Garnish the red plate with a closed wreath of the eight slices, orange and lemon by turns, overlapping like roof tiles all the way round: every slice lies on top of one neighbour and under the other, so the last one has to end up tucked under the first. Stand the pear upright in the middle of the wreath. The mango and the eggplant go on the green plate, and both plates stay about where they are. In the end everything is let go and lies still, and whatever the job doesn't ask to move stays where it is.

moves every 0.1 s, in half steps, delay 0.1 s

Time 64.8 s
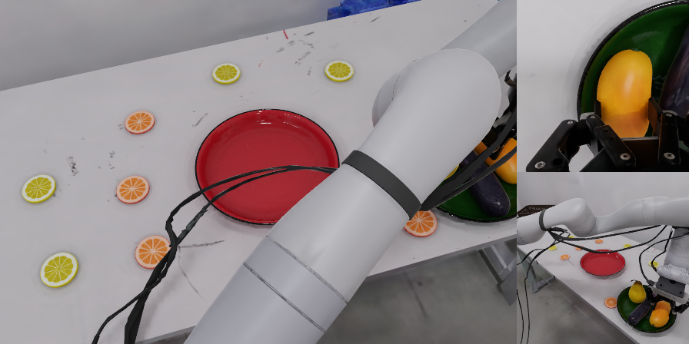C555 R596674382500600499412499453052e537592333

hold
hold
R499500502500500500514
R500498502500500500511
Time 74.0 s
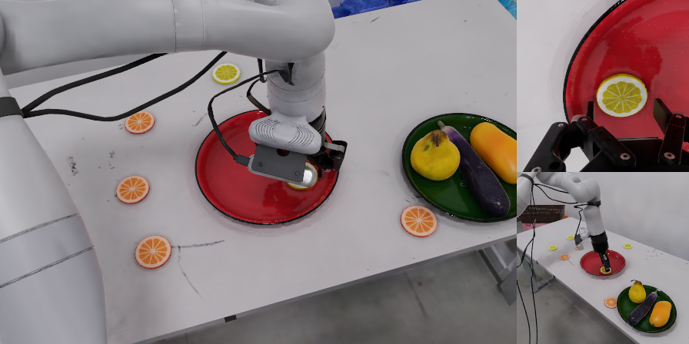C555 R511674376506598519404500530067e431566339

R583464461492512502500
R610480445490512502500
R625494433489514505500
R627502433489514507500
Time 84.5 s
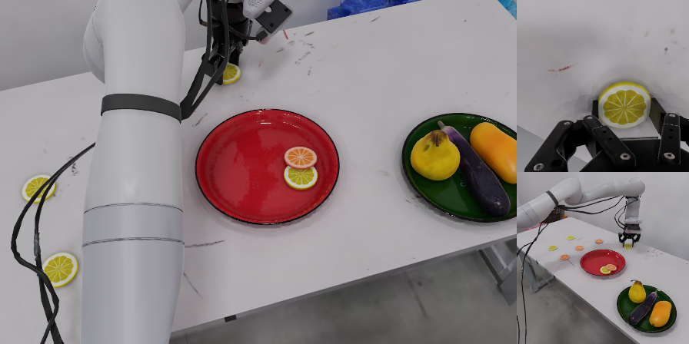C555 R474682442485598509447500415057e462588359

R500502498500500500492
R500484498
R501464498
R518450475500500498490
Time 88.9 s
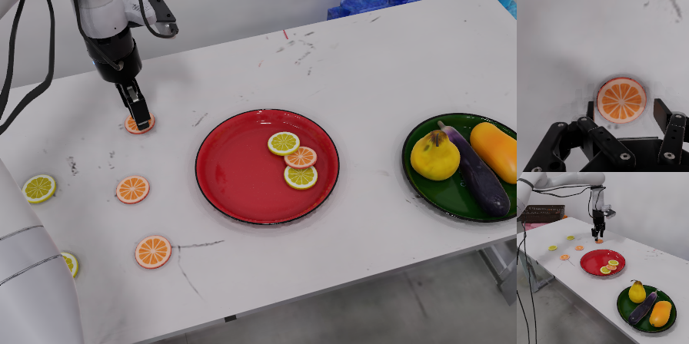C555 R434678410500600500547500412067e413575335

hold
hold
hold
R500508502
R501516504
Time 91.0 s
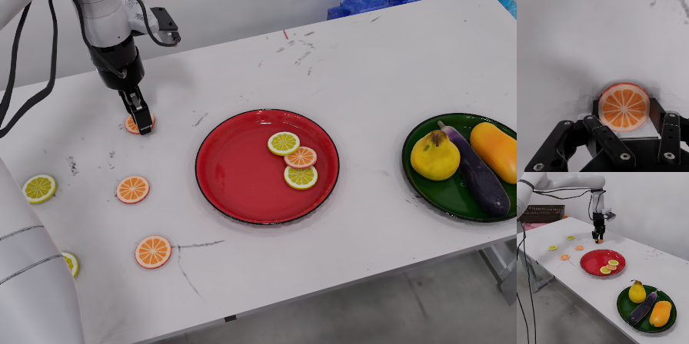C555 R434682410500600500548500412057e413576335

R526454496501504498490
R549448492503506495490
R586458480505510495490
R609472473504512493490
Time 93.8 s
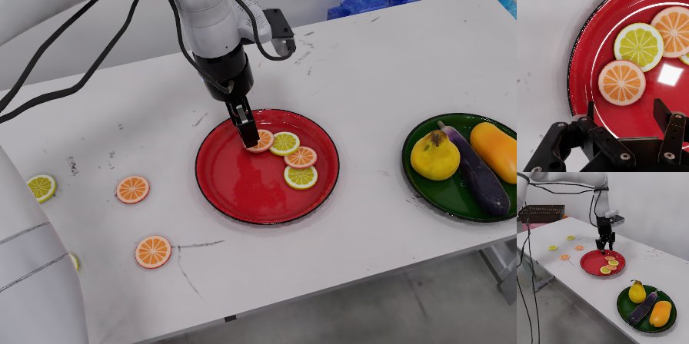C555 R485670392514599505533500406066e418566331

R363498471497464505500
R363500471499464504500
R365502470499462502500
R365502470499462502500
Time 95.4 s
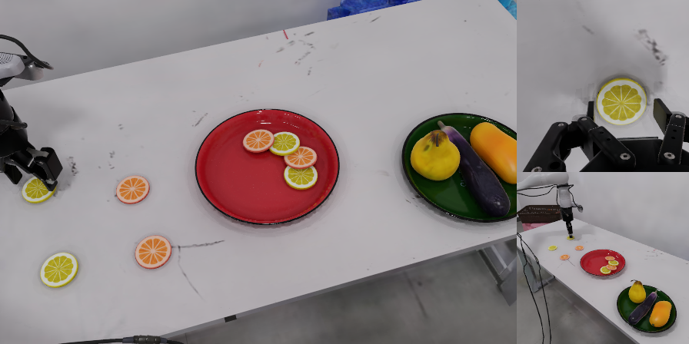C555 R395678372500600501597500476066e379583296

hold
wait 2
R500508500
R500514502
R500518500
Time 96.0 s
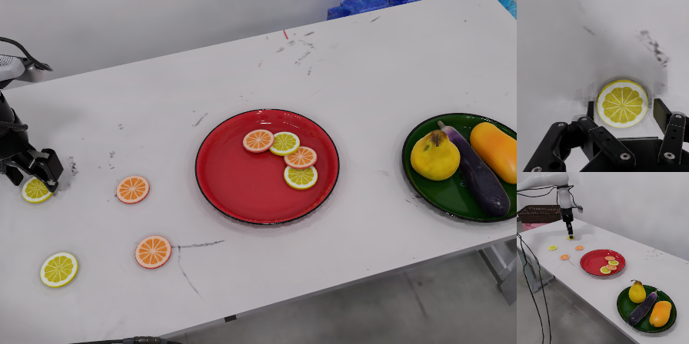C555 R395680373500600501597500476066e378584296

R498518499
R500510498
R500504498
hold
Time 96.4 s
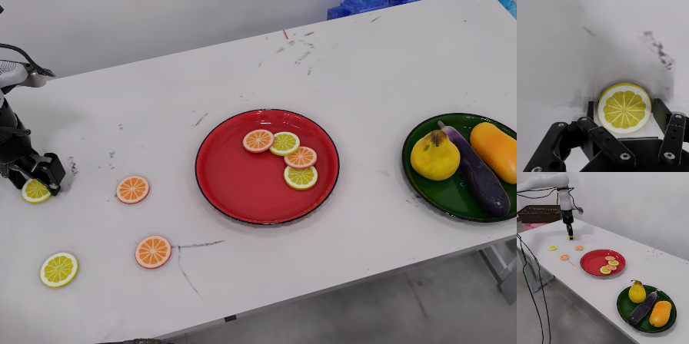C555 R395682373500600501597500476066e378585296

hold
R500502500498500500482
R500500500498500500482
R500500500500500500488
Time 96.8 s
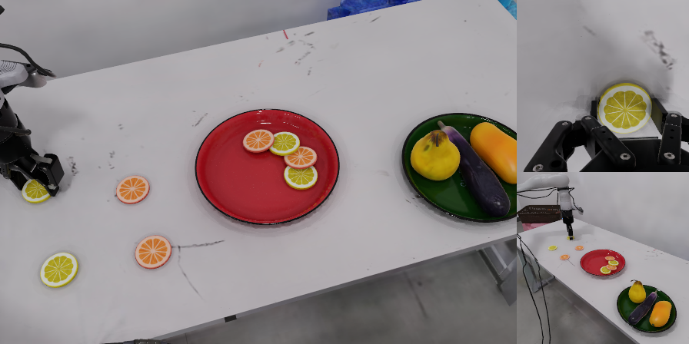C555 R395682373500600500597500476059e378584296

R502500500500500500492
R502500500500500500492
R500500500500500500492
R500484500
R502468500
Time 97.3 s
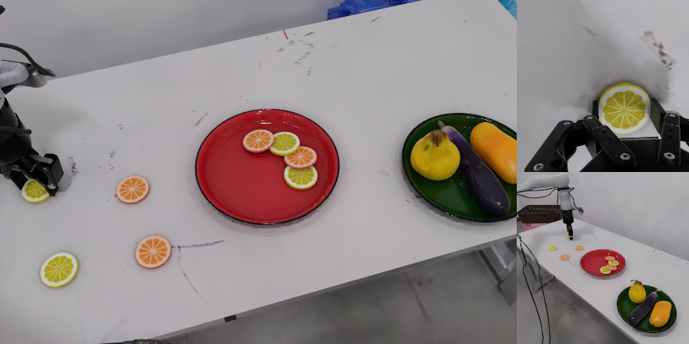C555 R395682372500600500597500476057e379583296

R525454508502502501490
R547450513504504501490
R583460518504510499490
R611474522504512499490
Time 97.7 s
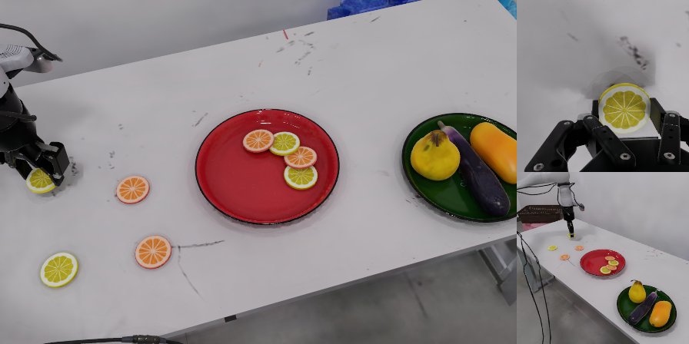C555 R402674374501600501597500475057e382579298

R625486522504512501490
R627490522506512500490
R627492522506512499490
R628492523504512499490
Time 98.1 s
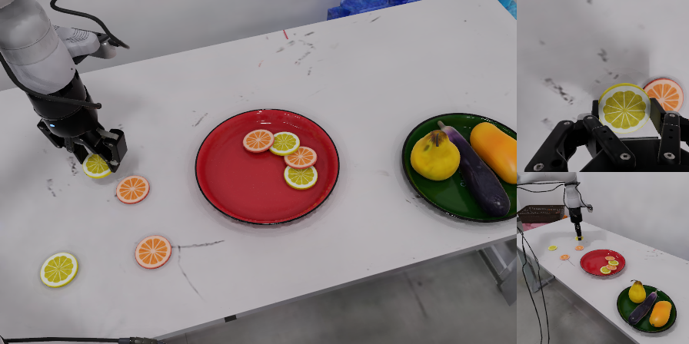C555 R428671378502600505595499467057e390571305

R628494523504512501490
R630494523504514501490
R629494521504514499490
R627494522504512499490
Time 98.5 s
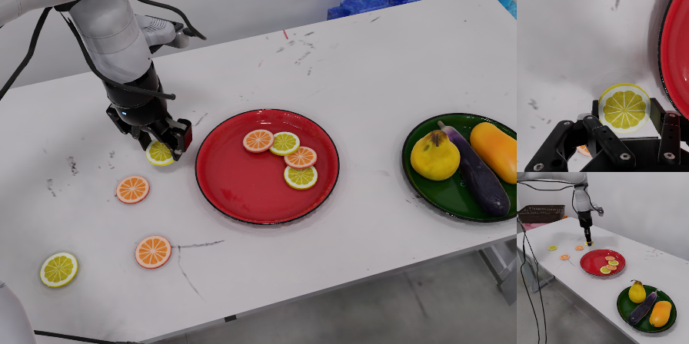C555 R455670383504600508592499460057e403563314

R614498519504512501490
R603502517506512500490
R578512513504512499490
R558520508504512499490
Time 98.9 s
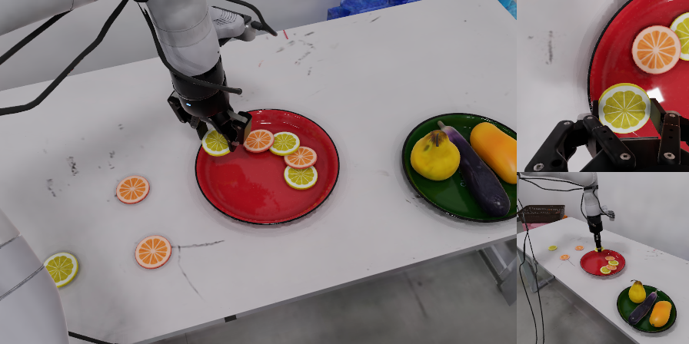C555 R477670387506599511588500453057e416559323

R530534505502506500490
R511544501502504500490
R498538500
R498526499
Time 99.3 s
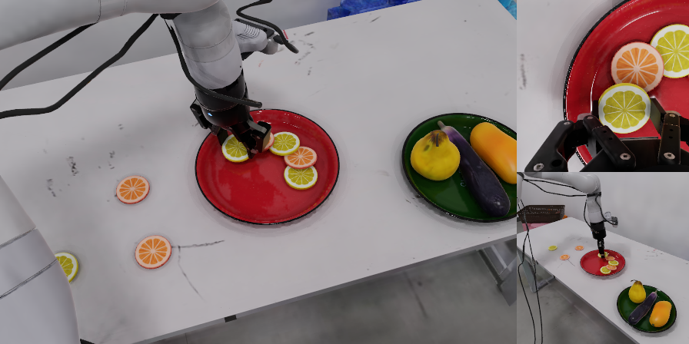C555 R483677388507599512586500449057e419560326

R499510502
hold
hold
hold
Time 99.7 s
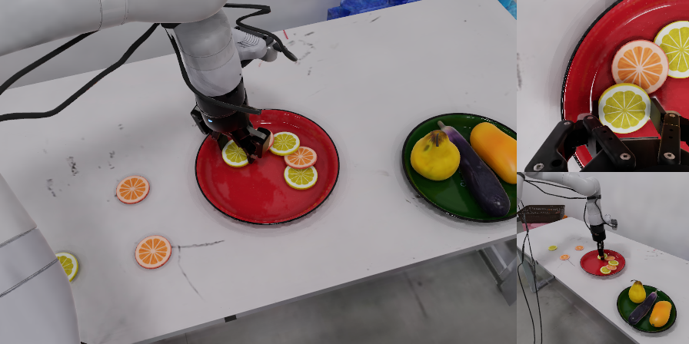C555 R483679387507599512586500449057e418561327

R498500500500500500514
R500498500500500500510
R498484500500500500506
R496472499
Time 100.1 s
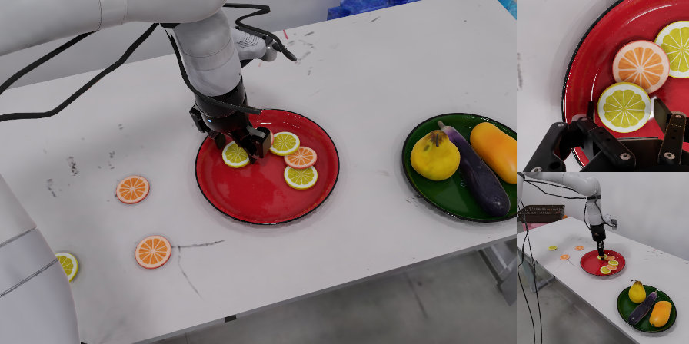C555 R483679387507599512586500449067e418561327

R471464491498490500500
R443464479497478503500
R410472469497470503500
R391480461496466501500
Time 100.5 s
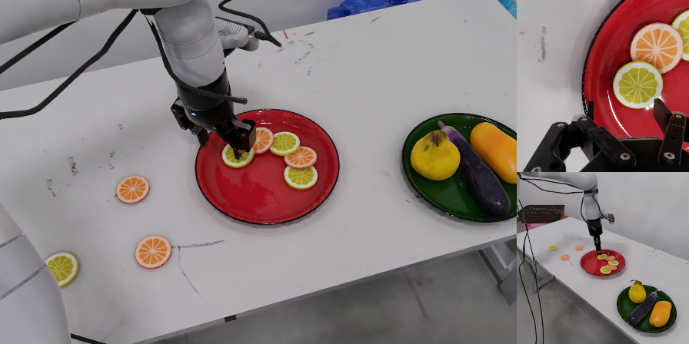C555 R474673384504599511591500458067e414559321

R380486456494462501500
R378486457494462501500
R391496461494464500500
R405506466494464500500
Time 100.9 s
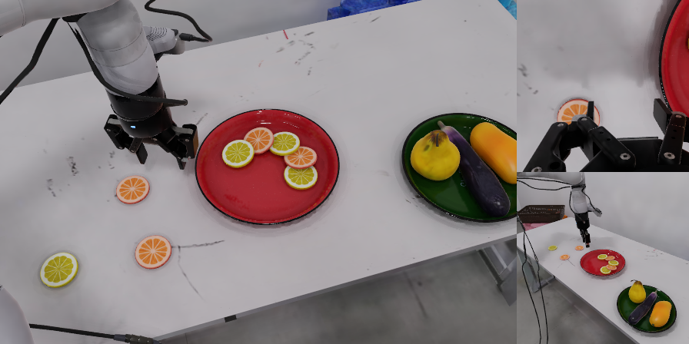C555 R450670376500600507599501484067e402560310

R434524477494462500500
R459538486493462498500
R482538492494472500500
R495534495496478499500
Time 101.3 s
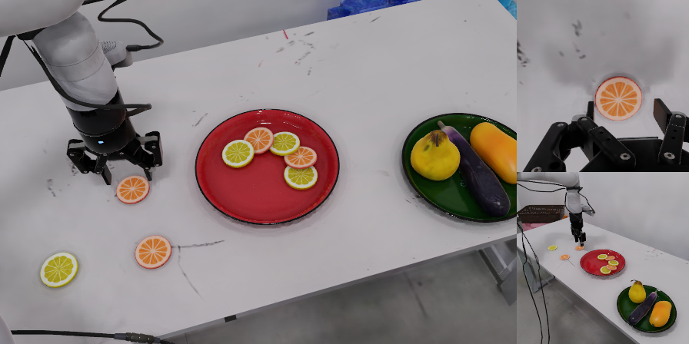C555 R437676371500600502599500511067e395564305

R502518500498490499500
R501506498
hold
hold
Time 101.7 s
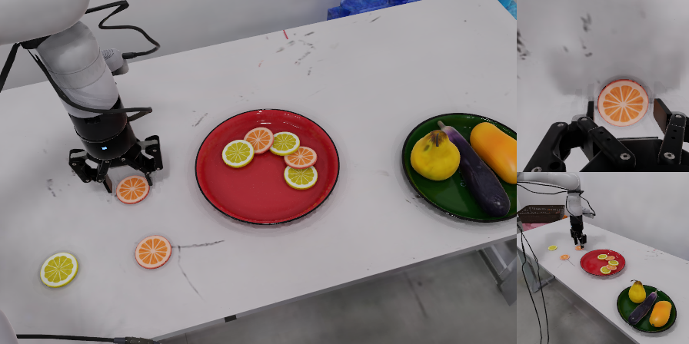C555 R437679371500600500598500518067e396565307

hold
R500506500
R500514500
R500518500
R500516498
R500510500
hold
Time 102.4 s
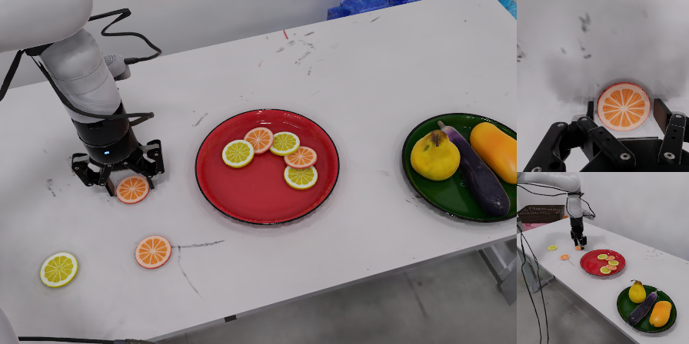C555 R437682371500600500598500517067e395566307

hold
hold
hold
R500500500500500500482
R500500500500500500482
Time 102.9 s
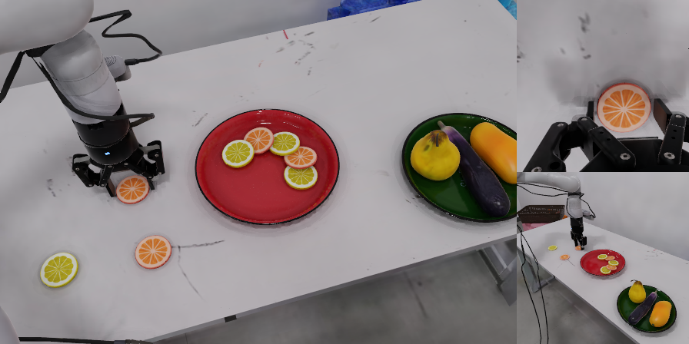C555 R437682371500600500598500517063e395566307

R500500500500500500488
R500500500500500500492
R500500500500500500492
R500500500500500500492
R500484500
R502468500
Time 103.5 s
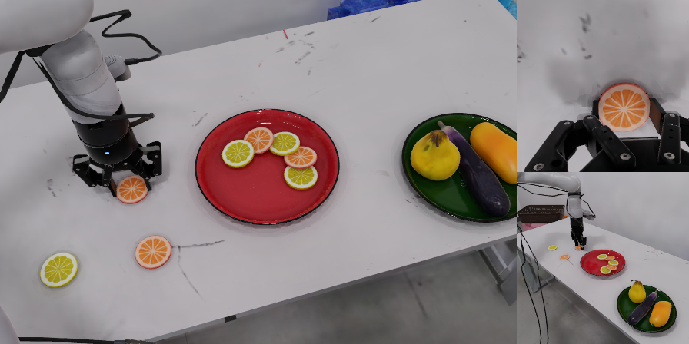C555 R437682371500600500598500518057e396565307

R522454505504498501490
R543450508507498502490
R579458511507500502490
R602468513509498502490
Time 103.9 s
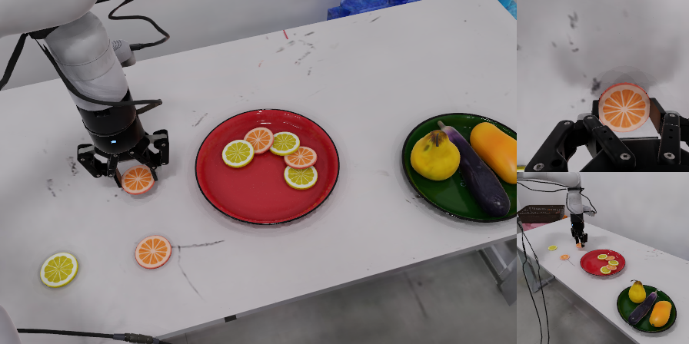C555 R443674372500600502598500520057e400560307

R619480513509500502490
R623486512507500504490
R610494511507500504490
R596498511509500504490
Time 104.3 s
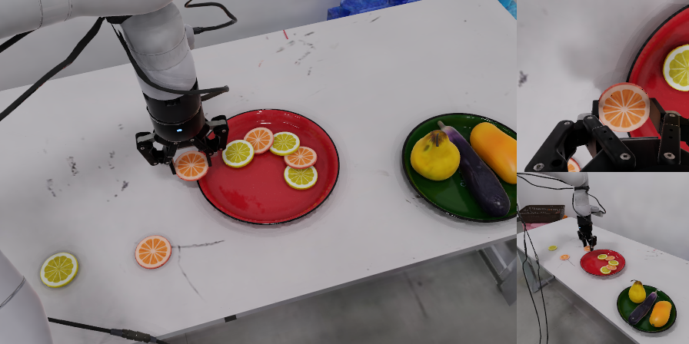C555 R467670375499600509597499522057e415551313

R570508507509500504490
R550516504507500504490
R523530500
R506540500502500501490
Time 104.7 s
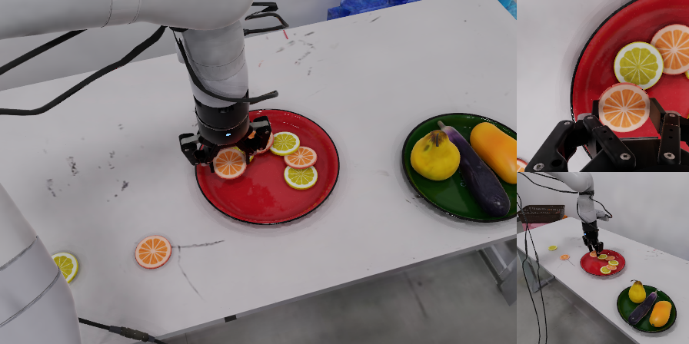C555 R481672376497599514597500524057e427546317

R498536499
R498524499
R500510500
hold
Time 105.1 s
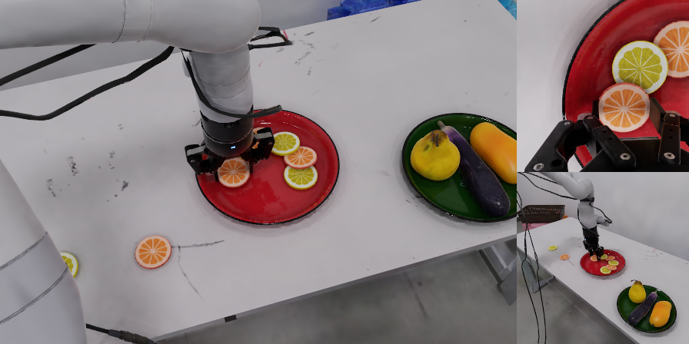C555 R481678376497599515597500524057e429547319

hold
hold
R498498500500500502514
R498498500500500500510
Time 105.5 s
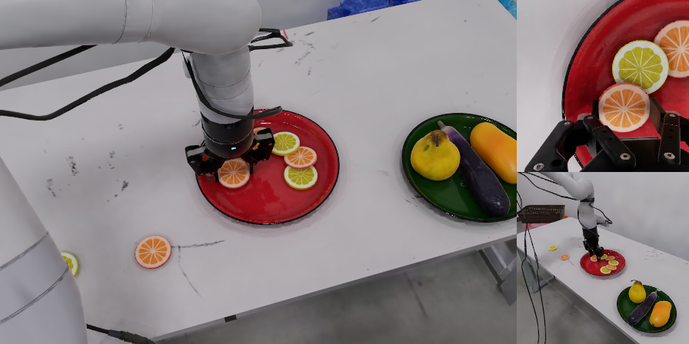C555 R481679376496599515597500524058e429547319

R500482500500500500506
R498466500
R481454490500492500500
R461454477500482498500
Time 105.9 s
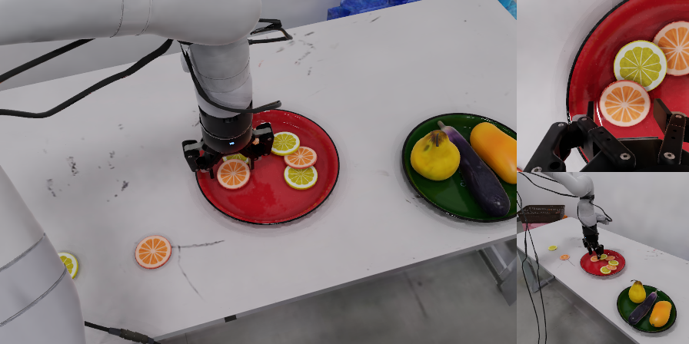C555 R480675376496599514597501525066e428546316

R427470457497470497500
R402486440495464497500
R390496431495462497500
R392500430495462497500
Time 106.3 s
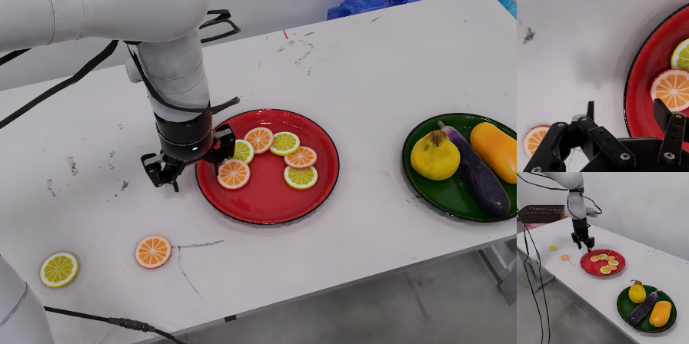C555 R464670366494599510589501546066e417545305

R390502431495462495500
R390502431497462495500
R390504431499462494500
R390504431499464494500
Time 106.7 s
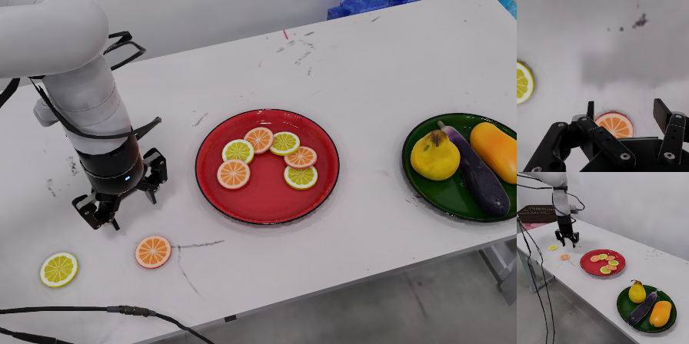C555 R440671351494600505572501569066e400550287

R397506435498462492500
R407508441498462492500
R427516457498462492500
R445522469499462494500
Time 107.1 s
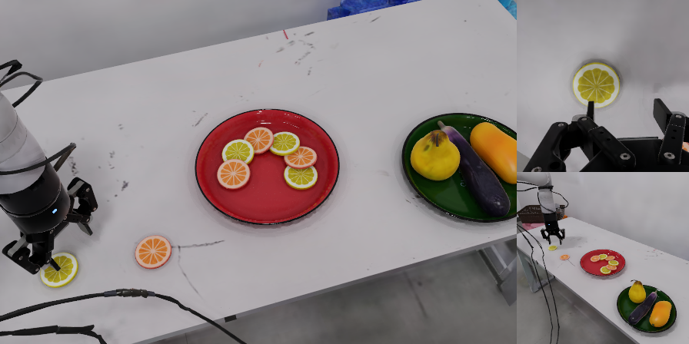C555 R419673337497600501551501586066e386561269

R471526483499472496500
R490528494501482496500
R500518500501492498500
R500506500
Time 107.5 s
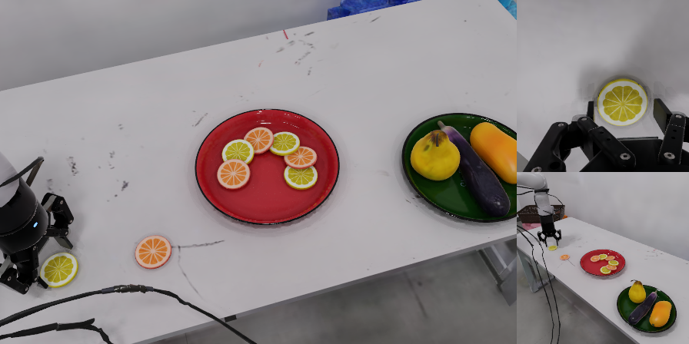C555 R413678334500600500534500594066e382565264

hold
hold
R500504500
R500512500
R500516500
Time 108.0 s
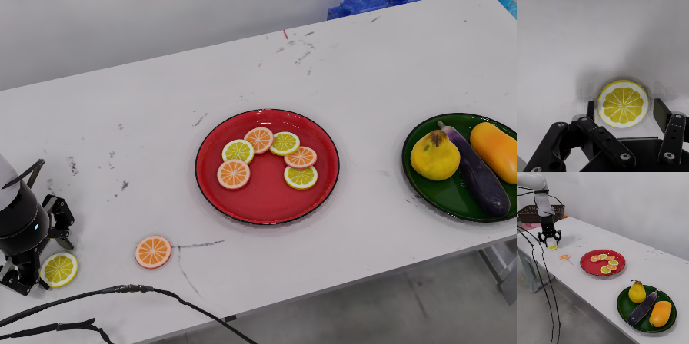C555 R413679334500600500534500594066e381566264

R500516500
R500510500
R500504498
hold
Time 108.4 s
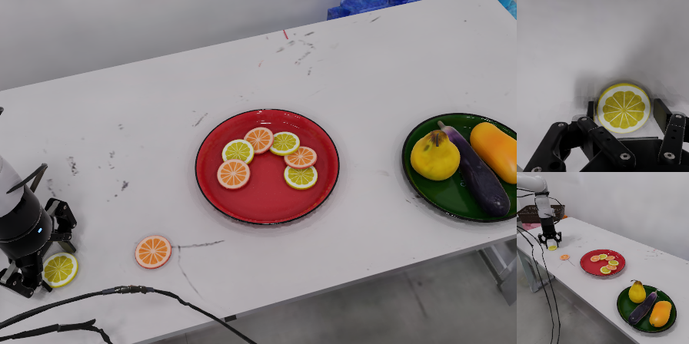C555 R413682334500600500534500594066e381567264

hold
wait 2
R500500500500500500482
R500500500500500500482
R500500500500500500488
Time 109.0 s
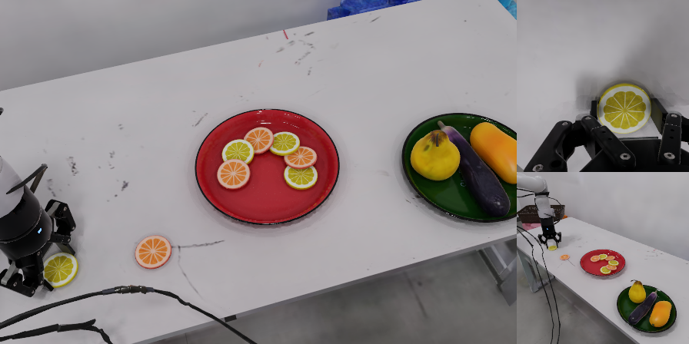C555 R413682334500600500534500594059e381567264

R500500500500500500492
R500500500500500500492
R500500500500500500492
R500484500
R502466501
R527454516500502502490
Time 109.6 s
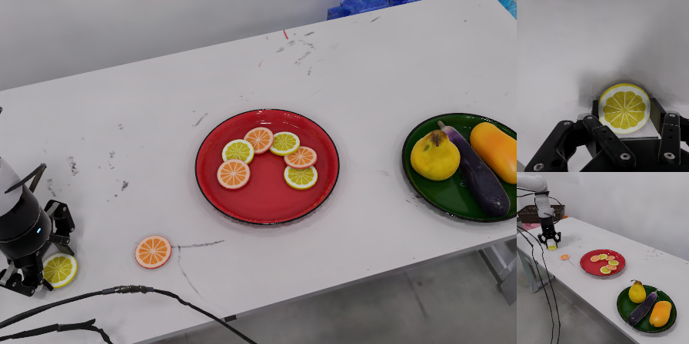C555 R413680334500600500534500594057e382566265

R550452525501504504490
R584466537501508504490
R607480549501508506490
R618492551500510506490
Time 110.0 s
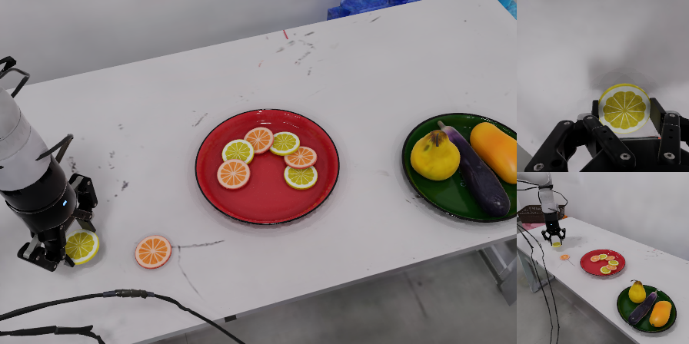C555 R427672341498600502537499593057e390556273

R618496551500510508490
R622498552500510508490
R623496554500510508490
R621496554501510506490
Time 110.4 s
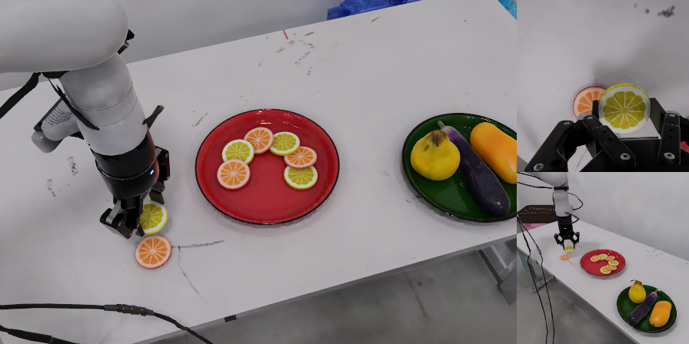C555 R452670352495600503542500591057e411543292

R623496554501510506490
R614500550502508508490
R606504545502510508490
R581512535501510506490
